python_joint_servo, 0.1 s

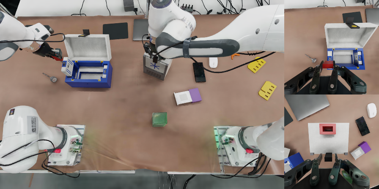R joints 23 24 30 -96 -15 117 84, 432 -30 233, 0 -1 -100, -44 -90 1, 48. L joints 104 74 -115 -148 71 99 -49, 435 527 258, 23 3 -97, 0 -100 -3, 36. Camera -16 32 933, 31 2 -95, 0 -100 -2
right.servo_j([0.405, 0.416, 0.520, -1.683, -0.265, 2.042, 1.470])
right.gripper.move(0.048)
left.servo_j([1.818, 1.283, -2.013, -2.590, 1.235, 1.722, -0.852])
left.gripper.move(0.036)

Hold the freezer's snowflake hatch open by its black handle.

left.servo_j([1.804, 1.279, -2.013, -2.566, 1.205, 1.704, -0.840])
left.gripper.move(0.000)
